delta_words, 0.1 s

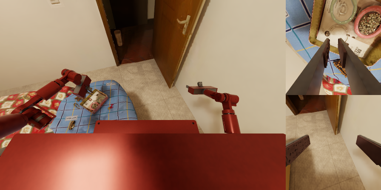R 408 671 494, 0 66 75, 100 0 0, 94. L -478 716 468, -2 99 16, -17 15 -97, 16. Base. Camera 812, -2 85 53, 100 2 0

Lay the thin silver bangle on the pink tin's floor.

R right 0 tipaway 0 L left 15 down 25 near 28 tipnear 6 cw 8 tipleft 1 open 1
